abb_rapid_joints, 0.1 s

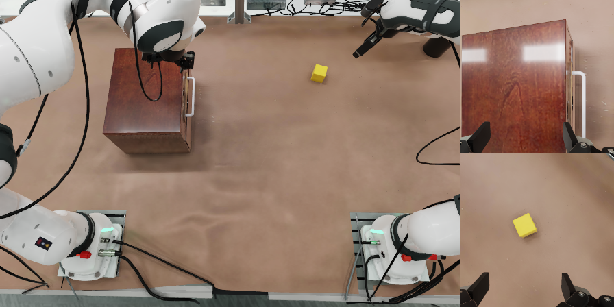R joints 5 13 0 -113 16 133 -52, 627 -433 228, 12 20 -97, 72 -69 -6, 88. L joints -25 9 -14 -106 22 105 -46, 493 236 304, 13 33 -94, 1 -94 -33, 88. Camera -48 17 1042, 33 2 -95, 1 -100 -2
T_ROB_R: MoveAbsJ [5.3,13.4,-0.4,-113.0,16.0,133.4,-51.6], vmax, fine, tool0;
T_ROB_R: g_MoveTo 88.4;
T_ROB_L: MoveAbsJ [-24.7,9.0,-14.2,-105.9,21.5,104.6,-46.4], vmax, fine, tool0;
T_ROB_L: g_MoveTo 87.9;

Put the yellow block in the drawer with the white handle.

T_ROB_R: MoveAbsJ [4.1,16.3,1.6,-113.2,20.7,136.9,-61.5], vmax, fine, tool0;
T_ROB_L: MoveAbsJ [-28.2,13.3,-15.6,-102.5,25.3,101.2,-51.9], vmax, fine, tool0;
